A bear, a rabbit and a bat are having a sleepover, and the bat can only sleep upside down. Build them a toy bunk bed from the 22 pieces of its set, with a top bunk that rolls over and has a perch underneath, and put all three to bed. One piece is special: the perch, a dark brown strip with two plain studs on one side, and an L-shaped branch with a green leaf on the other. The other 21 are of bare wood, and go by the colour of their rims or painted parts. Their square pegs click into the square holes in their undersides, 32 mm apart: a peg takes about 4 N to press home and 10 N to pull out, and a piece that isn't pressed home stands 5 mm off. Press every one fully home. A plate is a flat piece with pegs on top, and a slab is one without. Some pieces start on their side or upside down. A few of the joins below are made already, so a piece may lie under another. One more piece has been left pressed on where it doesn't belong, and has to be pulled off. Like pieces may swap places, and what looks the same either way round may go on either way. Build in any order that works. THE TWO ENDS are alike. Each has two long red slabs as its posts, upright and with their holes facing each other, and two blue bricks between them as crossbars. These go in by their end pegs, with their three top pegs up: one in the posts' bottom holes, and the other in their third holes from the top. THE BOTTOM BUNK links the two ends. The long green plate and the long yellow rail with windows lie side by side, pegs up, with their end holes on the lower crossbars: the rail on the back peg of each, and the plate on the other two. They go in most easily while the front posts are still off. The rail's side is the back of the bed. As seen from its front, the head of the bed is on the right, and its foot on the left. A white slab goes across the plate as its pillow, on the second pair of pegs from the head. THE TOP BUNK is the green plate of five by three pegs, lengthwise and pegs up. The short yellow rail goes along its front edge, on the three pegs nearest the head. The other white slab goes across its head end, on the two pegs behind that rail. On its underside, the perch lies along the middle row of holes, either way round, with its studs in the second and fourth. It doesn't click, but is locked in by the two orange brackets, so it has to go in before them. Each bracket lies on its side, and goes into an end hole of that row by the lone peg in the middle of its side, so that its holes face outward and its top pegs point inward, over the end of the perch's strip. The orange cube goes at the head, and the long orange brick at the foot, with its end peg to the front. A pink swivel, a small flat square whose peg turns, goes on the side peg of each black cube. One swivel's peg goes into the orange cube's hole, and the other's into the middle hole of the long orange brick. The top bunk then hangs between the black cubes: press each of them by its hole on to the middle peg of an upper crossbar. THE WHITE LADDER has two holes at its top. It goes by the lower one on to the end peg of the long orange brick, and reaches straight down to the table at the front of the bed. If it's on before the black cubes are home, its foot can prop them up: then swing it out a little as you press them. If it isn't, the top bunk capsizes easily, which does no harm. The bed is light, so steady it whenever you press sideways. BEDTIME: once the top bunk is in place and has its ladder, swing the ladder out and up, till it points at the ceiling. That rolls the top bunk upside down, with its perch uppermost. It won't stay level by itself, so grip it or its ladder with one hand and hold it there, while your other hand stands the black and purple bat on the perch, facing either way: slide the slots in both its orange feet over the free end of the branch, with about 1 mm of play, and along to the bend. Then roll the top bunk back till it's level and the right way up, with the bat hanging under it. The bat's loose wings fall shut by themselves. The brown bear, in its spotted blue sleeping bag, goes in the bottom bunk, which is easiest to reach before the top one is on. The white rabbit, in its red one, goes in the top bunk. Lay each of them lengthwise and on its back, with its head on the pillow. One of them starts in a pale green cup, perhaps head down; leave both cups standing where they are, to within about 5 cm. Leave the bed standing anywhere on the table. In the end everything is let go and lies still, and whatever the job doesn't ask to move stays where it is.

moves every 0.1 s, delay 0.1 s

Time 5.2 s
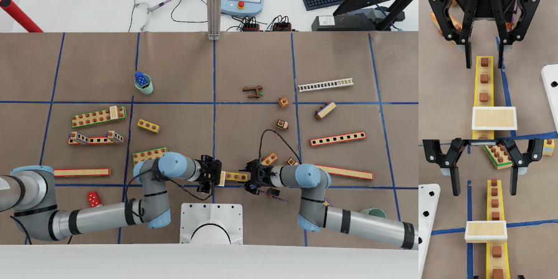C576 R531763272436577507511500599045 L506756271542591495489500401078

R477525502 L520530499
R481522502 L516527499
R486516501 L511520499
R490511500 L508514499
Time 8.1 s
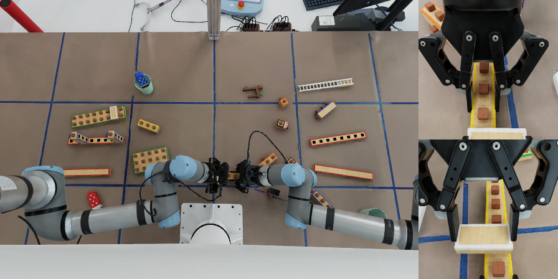C576 R523771273436577507510499599032 L512765271542590495489500401063

L498494499
L498492499
L498489498
L497487498
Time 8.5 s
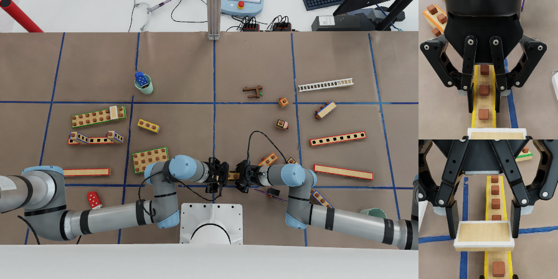C576 R523771273436577507510499599032 L512763271542590495489500401063

L495481498
L493477498
L492475499
L491474499
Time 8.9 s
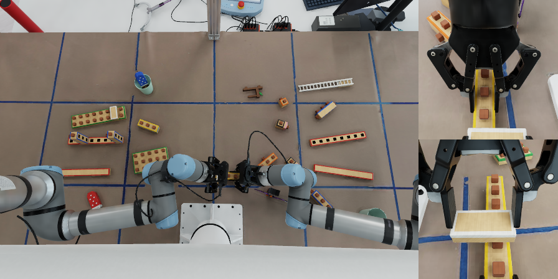C576 R523771273436577507510499599032 L512758271542590495489500401063

L493479499
L494485499
L496491498
L497496498
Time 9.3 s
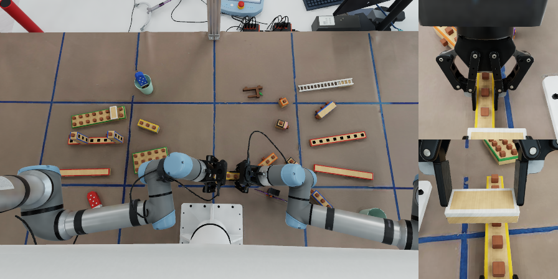C576 R523771273436577507510499599032 L510753271542590495489500401063

L498499498
L498501498
L498502498
L499502498
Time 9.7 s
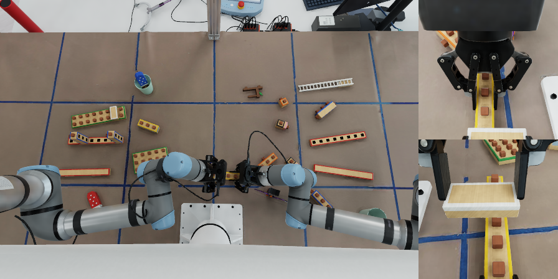C576 R523771273436577507510499599032 L510751271542591495489500401063

L499502499
hold
hold
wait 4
R501502499500500500514 L498501500
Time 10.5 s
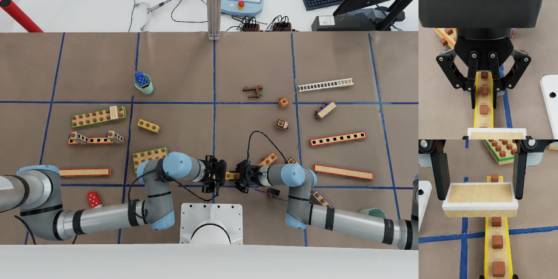C576 R523771273436577507510499599032 L509752271542591495489500401063

R501501499500500500507 L497500500
R501501499500500500507 L486499502500498500490
R501501499500500499507 L475499503
R501500499500500499506 L454496507500495500490
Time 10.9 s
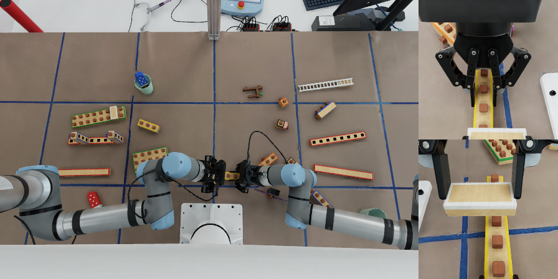C576 R523771273436577507510499599037 L508752271541591495489500401063

R500498500 L436495510500493500490
R500492500 L417494512500491500490
R500487500 L404493514500490500490
R500477500 L395493515500489500490
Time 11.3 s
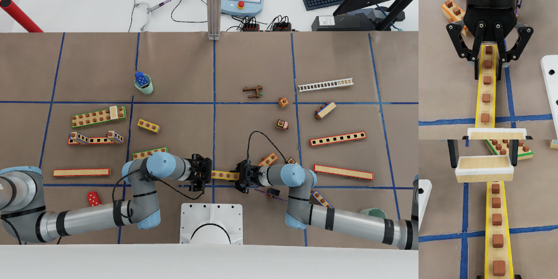C576 R523771273437577507510499599039 L494752273541591497494499400063

R500468500 L390493516500489499490
R503453500502498499506 L388494516500489499490
R507442499503495498506 L387494517500489499490
R520436498508486493506 L386497516500489499490
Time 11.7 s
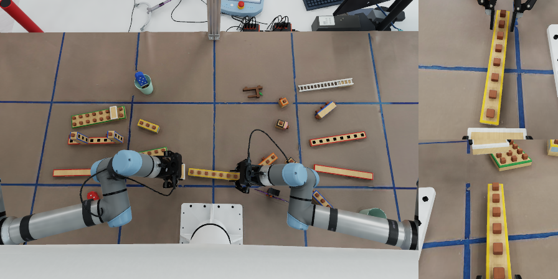C576 R523764273437577507509499600039 L468751277542591501503499400063

R532433496512477488506 L386499516500489499490
R548439494517466483500 L389505516500489499490
R559445492519458480500 L393510515500490499490
R568456490520451479500 L408523513500491500490
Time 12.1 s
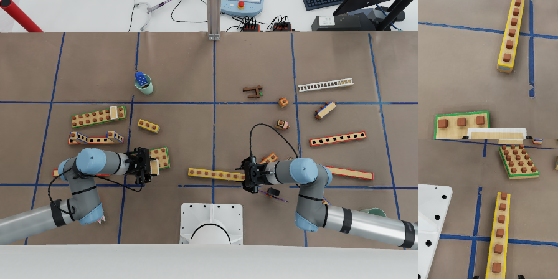C576 R530749272443582504492490599045 L441751281542591505512499401063

R574465489519446479500 L423533510500492500490
R578475489518443480500 L447537507500494500490
R580483488516440480500 L466538504500496500490
R581491488513439482500 L481530503
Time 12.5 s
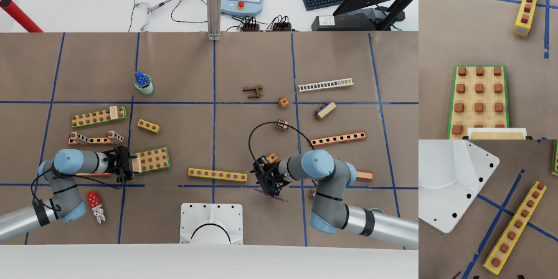C576 R547740270459591497448480583045 L422758284542591507519499402063

R582498488510438483500 L490523502
R582505488507437484500 L496514500
R582510488504437485500 L499508500
R581517489501437486500 L501504500
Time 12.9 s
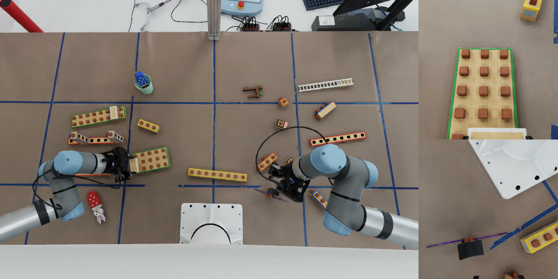C576 R566740267477597489411484544045 L418764284542591508520499402063

R580521489499437487500 L501502500
R578527489496438488500
R577531489493439489500
R572535490491442490500
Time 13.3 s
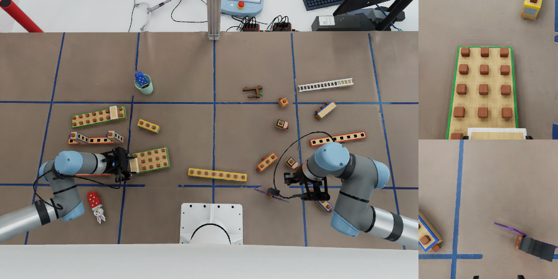C576 R585745264497598482400495493045 L418765284542591508520499402063

R567538491489446490500
R555535493489455492500
R545532494490463493500
R532524496492474495500
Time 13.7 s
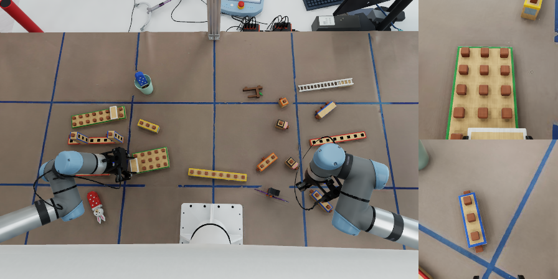C576 R601754262514596477414500450045 L418765284542591508520499402063

R521517497494483497500
R512510498497490498500
R506505499498494499500
R503502499499497499500
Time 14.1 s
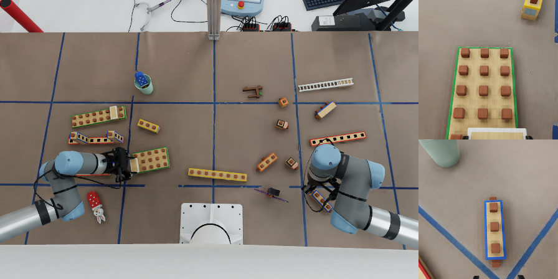C576 R607758261521594474424500436045 L418765284542591508520499402063

R501501500
hold
hold
hold
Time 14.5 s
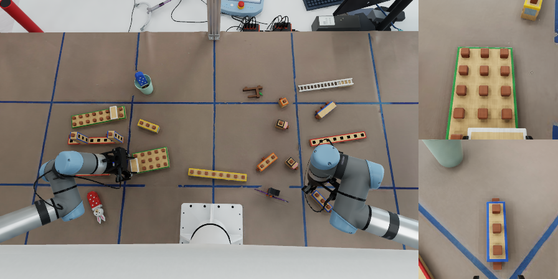C576 R608759261522594474425500434045 L418765284542591508520499402063

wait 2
R500501499
R501502498
R505507494 L500501500
R508512490 L500502501
R513521485 L501503501
R516528482501500501500 L501504501
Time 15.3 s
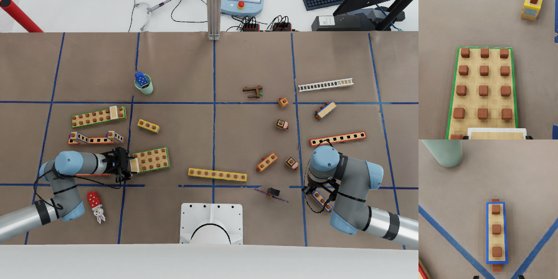C576 R608760260522594474425500434045 L418765284542591508520499402063

R515532483 L501504501
R514534485 L500503500
R511531488 L500502500
R509528491
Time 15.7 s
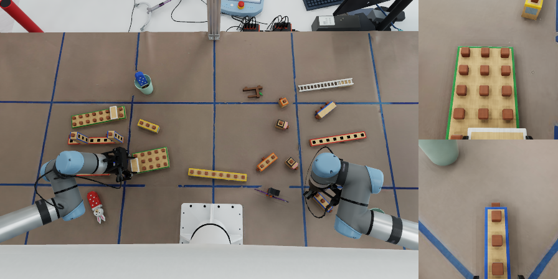C576 R612767256522594475425500434045 L418766285542591508520499402063

R507520493
R505514495
R504509497500500500492
R503505498500500500492
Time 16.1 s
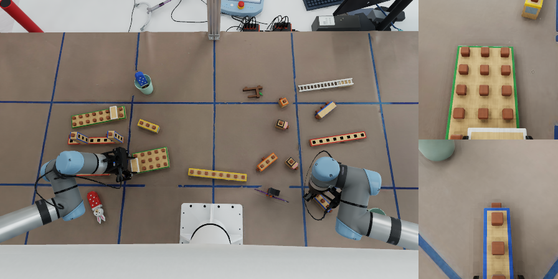C576 R613773254522594475425500434045 L418766285542591508520499402063

R502503499500500500460
R502502499500500500460
R502501499500501500461
R502501499500501500463
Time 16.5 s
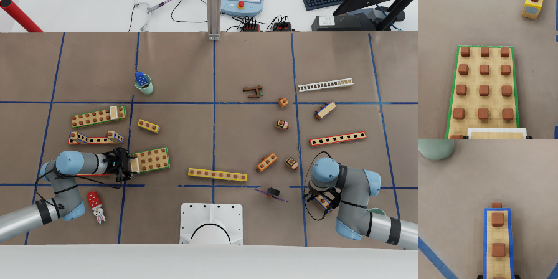C576 R613774254522594475425499434035 L418766285542591508520499402063

R501498499500501499467
R501496499500500499468
R501487499500500499468
R500478500
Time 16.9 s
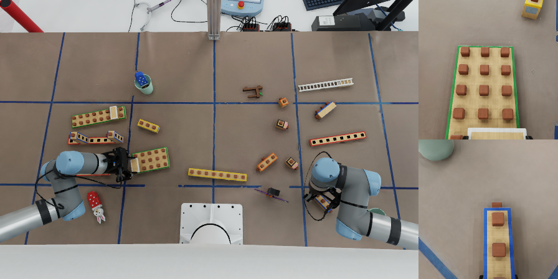C576 R614774254522594475425500434032 L418766285542591508520499402063

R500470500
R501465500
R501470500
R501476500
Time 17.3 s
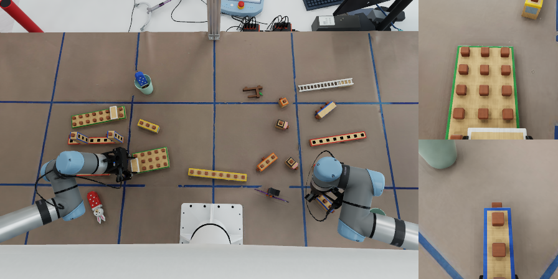C576 R613768254522594475425500434032 L418766285542591508520499402063

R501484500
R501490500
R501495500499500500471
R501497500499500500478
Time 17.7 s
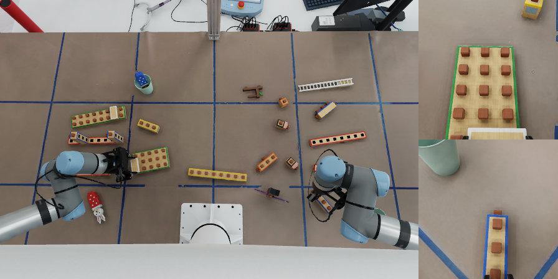C576 R614763254522594475425500434019 L418766285542591508520499402063

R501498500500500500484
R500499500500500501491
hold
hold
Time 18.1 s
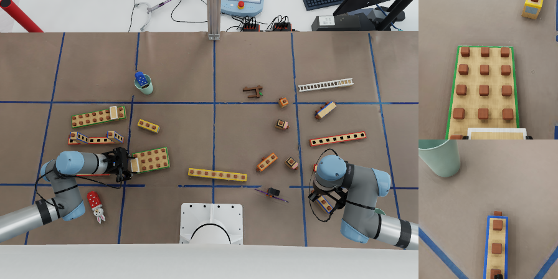C576 R614763254522594475425500434000 L418766285542591508520499402063

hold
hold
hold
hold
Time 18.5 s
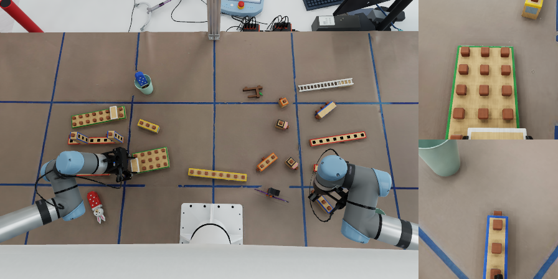C576 R614763254522594475425499434000 L418766285542591508520499402063

hold
R501501500500501499540 L500500500500501500490
R501500500500501499540 L500501500
R501500500500500499540 L500501500500501501490
